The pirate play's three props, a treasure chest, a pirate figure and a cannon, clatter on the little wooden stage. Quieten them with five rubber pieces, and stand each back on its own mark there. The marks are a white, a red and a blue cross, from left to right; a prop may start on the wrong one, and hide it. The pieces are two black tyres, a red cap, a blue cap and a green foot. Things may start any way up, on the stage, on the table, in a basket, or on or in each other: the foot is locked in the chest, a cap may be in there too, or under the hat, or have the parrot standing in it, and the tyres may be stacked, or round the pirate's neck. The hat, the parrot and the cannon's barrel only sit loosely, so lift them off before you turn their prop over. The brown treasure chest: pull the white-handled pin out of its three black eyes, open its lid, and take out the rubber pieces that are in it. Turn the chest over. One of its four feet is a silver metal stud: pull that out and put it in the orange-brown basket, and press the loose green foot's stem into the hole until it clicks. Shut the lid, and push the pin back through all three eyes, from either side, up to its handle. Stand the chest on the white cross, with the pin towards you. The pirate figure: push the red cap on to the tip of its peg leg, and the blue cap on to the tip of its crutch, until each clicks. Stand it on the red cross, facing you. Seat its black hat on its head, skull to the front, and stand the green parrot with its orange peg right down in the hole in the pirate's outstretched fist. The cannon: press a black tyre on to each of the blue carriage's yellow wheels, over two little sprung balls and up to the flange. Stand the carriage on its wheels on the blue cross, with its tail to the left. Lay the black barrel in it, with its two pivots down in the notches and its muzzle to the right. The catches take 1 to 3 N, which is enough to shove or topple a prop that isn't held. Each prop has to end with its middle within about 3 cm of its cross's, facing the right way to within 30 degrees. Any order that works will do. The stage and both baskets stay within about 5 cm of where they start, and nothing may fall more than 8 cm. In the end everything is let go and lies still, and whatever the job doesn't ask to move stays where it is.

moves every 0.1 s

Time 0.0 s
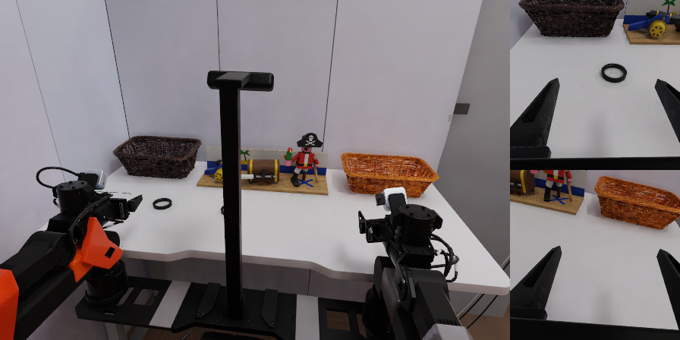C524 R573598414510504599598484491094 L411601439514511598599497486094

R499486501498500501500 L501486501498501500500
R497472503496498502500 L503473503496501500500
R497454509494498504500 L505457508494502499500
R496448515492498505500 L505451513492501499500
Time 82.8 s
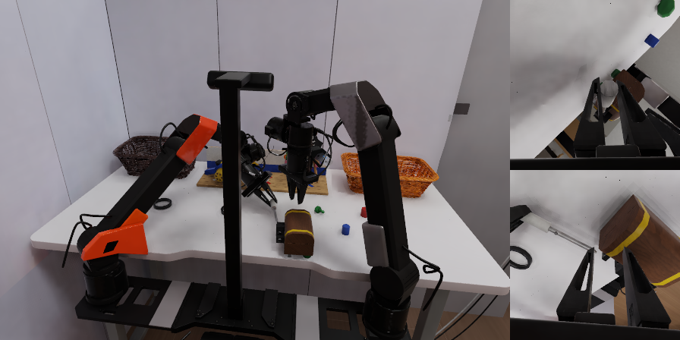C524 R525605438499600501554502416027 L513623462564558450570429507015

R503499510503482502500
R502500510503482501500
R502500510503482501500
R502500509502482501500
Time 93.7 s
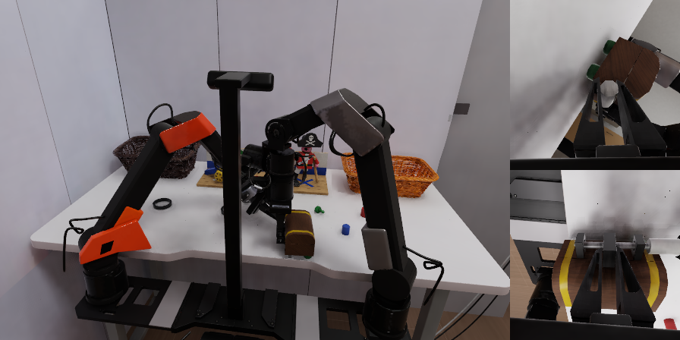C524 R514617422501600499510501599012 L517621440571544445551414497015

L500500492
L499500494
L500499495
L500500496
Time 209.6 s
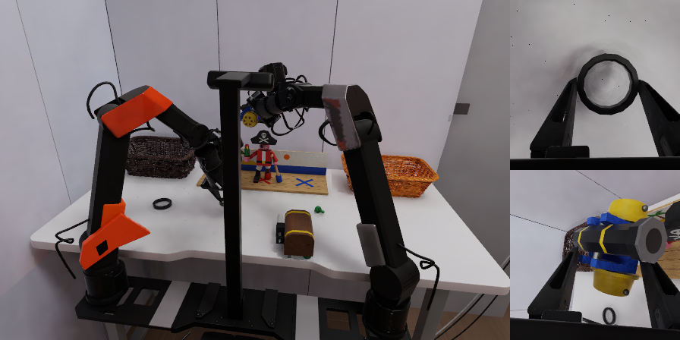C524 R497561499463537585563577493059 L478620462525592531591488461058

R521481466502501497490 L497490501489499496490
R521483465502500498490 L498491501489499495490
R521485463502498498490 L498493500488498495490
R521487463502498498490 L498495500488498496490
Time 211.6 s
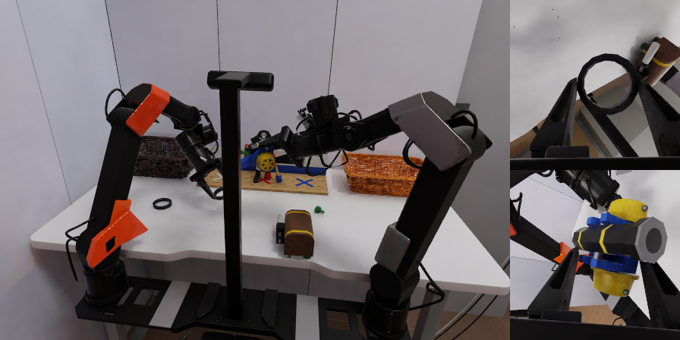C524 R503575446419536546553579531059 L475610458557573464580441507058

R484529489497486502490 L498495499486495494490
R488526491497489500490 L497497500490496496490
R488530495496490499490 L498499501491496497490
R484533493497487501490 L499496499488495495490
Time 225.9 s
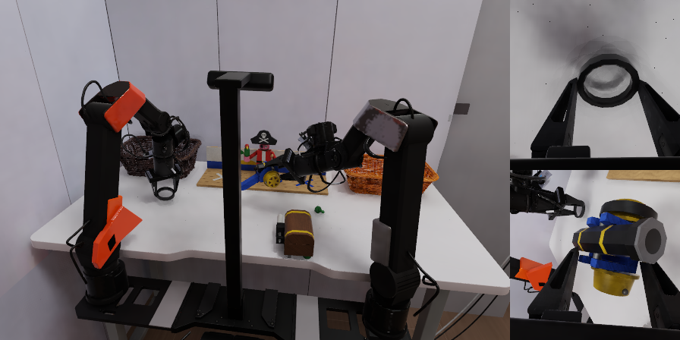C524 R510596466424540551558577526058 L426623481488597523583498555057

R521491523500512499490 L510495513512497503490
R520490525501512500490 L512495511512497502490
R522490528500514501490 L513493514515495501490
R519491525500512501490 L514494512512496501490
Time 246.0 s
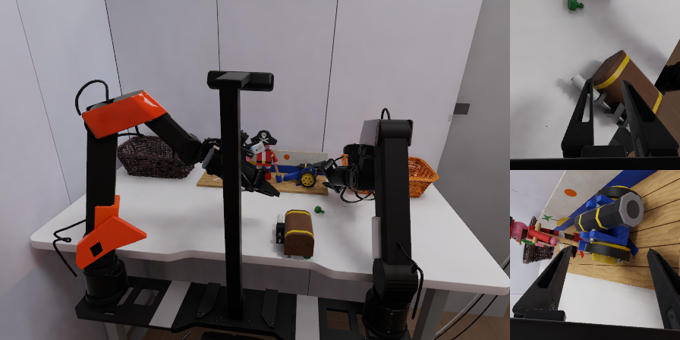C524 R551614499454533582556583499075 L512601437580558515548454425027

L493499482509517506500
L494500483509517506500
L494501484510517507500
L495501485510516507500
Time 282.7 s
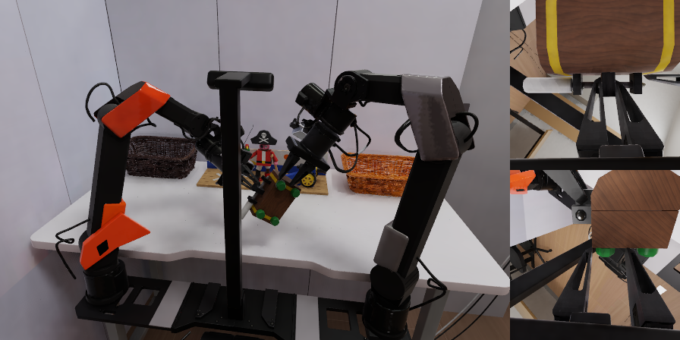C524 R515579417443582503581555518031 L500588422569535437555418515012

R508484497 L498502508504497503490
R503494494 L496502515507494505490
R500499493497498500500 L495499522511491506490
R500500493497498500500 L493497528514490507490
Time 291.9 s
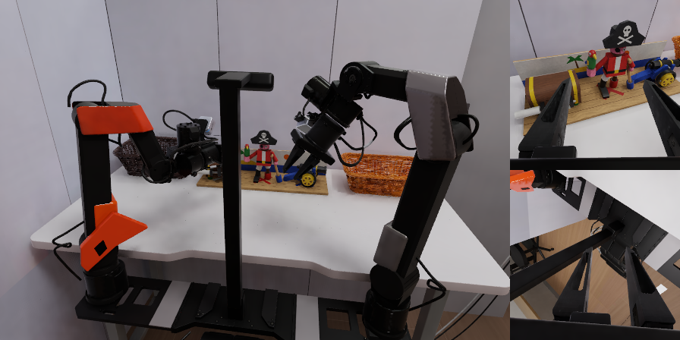C524 R517576416442582502581556518031 L477581480545507589589495455070

hold
hold
hold
hold
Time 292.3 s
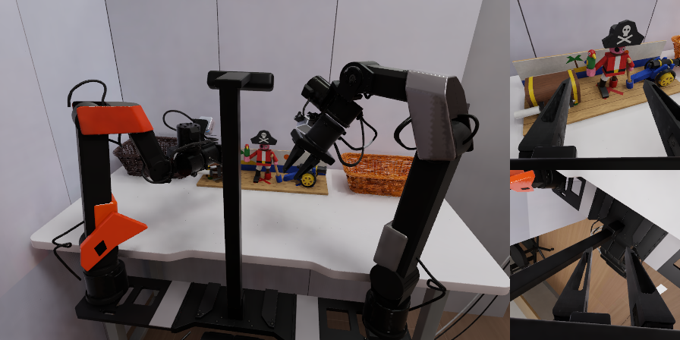C524 R517576416442582502581556518031 L477581480546507589589495455070

hold
hold
hold
hold
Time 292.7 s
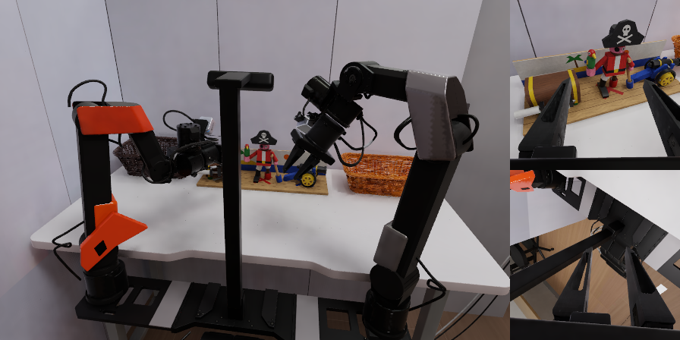C524 R517576416442582502581556518031 L477581480546507589589495455070

hold
hold
hold
hold
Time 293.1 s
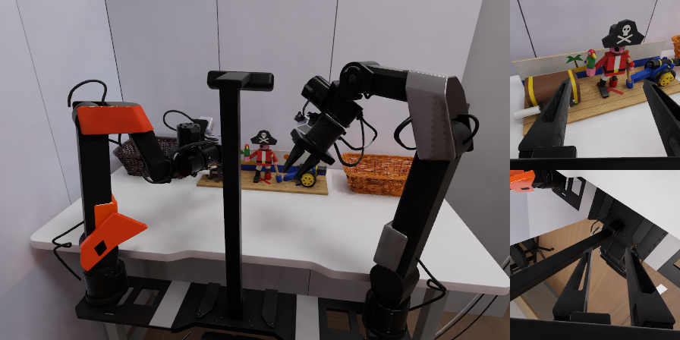C524 R517576416442582502581556518031 L477581480546507589589495455070

done
